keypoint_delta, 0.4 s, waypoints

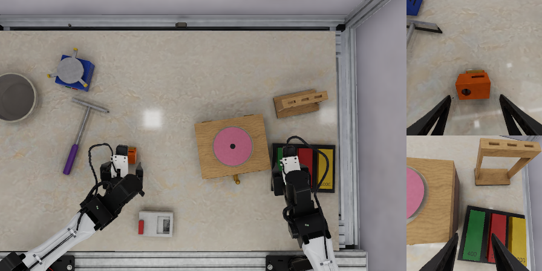R 254 1125 -36, 0 80 60, 99 -11 14, 55. L -229 1193 -34, 6 80 60, 99 2 -12, 80. Camera 1230, 1 100 5, 100 -1 0

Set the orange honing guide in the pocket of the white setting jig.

R487456529504528444473514491 L504507517495497505503500499
